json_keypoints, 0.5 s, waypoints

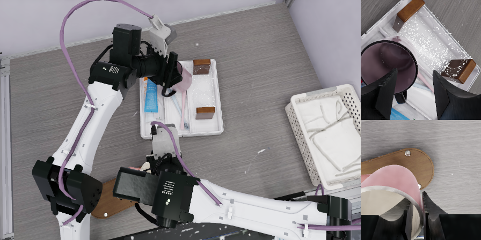R 203 13 140, 50 -4 -86, -9 -100 0, 10. L 482 -64 137, 25 -79 -57, -80 -49 33, 48. Camera 151 -18 774, 27 -4 -96, -22 -97 -2
{"right": {"points": [143.1, 18.5, 243.8, 204.6, 28.6, 140.2, 201.9, -1.7, 140.1]}, "left": {"points": [452.6, 30.5, 204.7, 454.9, -80.8, 148.3, 509.9, -46.9, 125.4]}}

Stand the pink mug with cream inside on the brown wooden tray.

{"right": {"points": [146.7, 23.8, 220.1, 204.0, 27.5, 114.3, 202.2, 7.5, 114.5]}, "left": {"points": [452.3, 30.6, 203.9, 455.0, -80.4, 147.3, 509.2, -46.9, 124.6]}}
